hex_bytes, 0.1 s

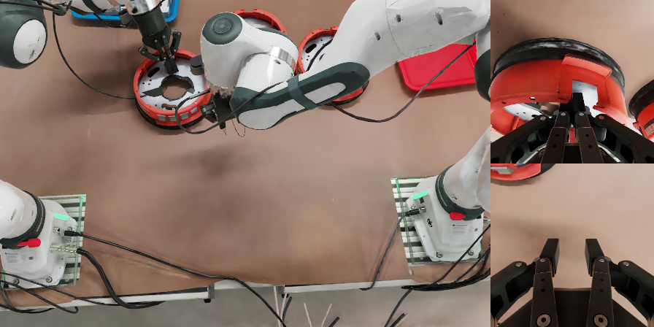R -41 951 463, -1 100 1, 94 0 35, 33. L -218 1038 671, 26 87 -43, 83 2 55, 0. Camera 1085, 0 94 34, 100 0 0

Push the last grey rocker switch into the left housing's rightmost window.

7E582B7EF800800800968800800800800800800FFA
